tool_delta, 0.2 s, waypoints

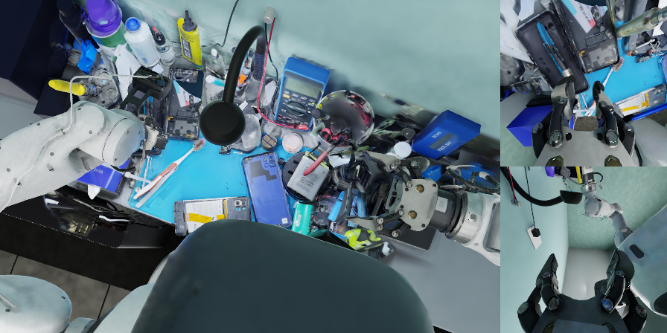R 156 674 93, -95 5 30, -29 12 -95, 96. L -199 931 238, 15 96 24, 90 -4 -43, 29. Camera 1004, 0 98 18, 100 0 0

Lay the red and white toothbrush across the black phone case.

R500500500500500500501 L477532501492510527494
